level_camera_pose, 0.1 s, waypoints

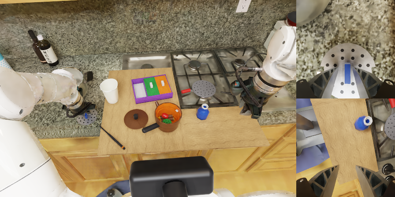R 320 512 378, -1 99 17, 21 -16 96, 31. L -330 716 516, -2 96 27, 100 1 5, 26. Camera 722, -2 76 65, 100 3 0
R580628345499599517521484596031 L417679379498596527600501505026

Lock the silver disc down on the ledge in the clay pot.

L418679379498596527600501504000
